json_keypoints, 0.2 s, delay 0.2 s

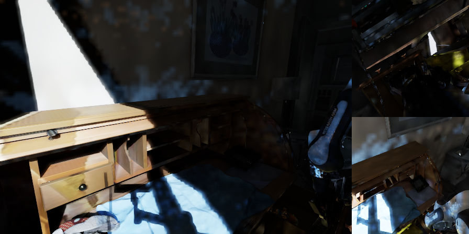R 215 -105 199, -21 14 -97, 51 86 1, 21. Camera 170 671 722, 75 -63 -22, -65 -76 -1
{"arm": {"points": [240.8, -121.4, 314.8, 204.7, -122.9, 198.5, 225.7, -87.4, 198.9]}}

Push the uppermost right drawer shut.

{"arm": {"points": [236.1, -132.0, 293.1, 183.3, -140.7, 184.9, 188.4, -113.7, 183.7]}}
